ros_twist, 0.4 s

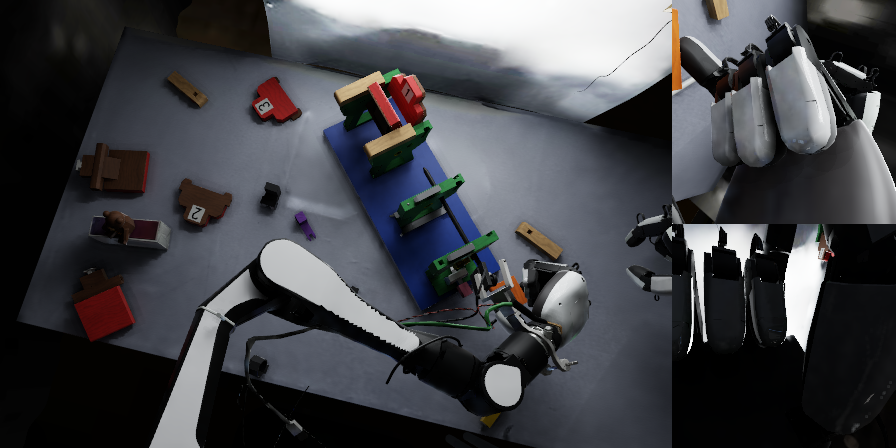R 446 -356 143, -11 77 -63, -95 -27 -16, 26, tips 44 100 71, 47 47 76, 26 78 11, 41 75 -2, 54 74 -18. L 353 -198 111, 4 -1 -100, 66 -75 3, 14, tips 40 -91 73, 40 -50 76, 23 -72 15, 36 -75 1, 52 -72 -12. Camera 174 47 985, 24 6 -97, 25 -97 0

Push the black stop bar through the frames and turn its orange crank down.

right_twist: {linear: {x: 0.000, y: 0.000, z: 0.000}, angular: {x: 0.00, y: 0.00, z: 0.00}}
right_gripper: {position: 0.031}
right_thumb: {thumb_x: 0.000, thumb_y: 0.000, thumb_z: 0.000}
right_index: {index_x: 0.000, index_y: 0.000, index_z: 0.000}
right_middle: {middle_x: 0.000, middle_y: 0.000, middle_z: 0.000}
right_ring: {ring_x: 0.000, ring_y: 0.000, ring_z: 0.000}
right_little: {little_x: 0.000, little_y: 0.000, little_z: 0.000}
left_twist: {linear: {x: 0.020, y: 0.018, z: 0.001}, angular: {x: 0.00, y: 0.00, z: 0.00}}
left_gripper: {position: 0.000}
left_thumb: {thumb_x: 0.000, thumb_y: 0.000, thumb_z: 0.000}
left_index: {index_x: 0.000, index_y: 0.000, index_z: 0.000}
left_middle: {middle_x: 0.000, middle_y: 0.000, middle_z: 0.000}
left_ring: {ring_x: 0.000, ring_y: 0.000, ring_z: 0.000}
left_little: {little_x: 0.000, little_y: 0.000, little_z: 0.000}
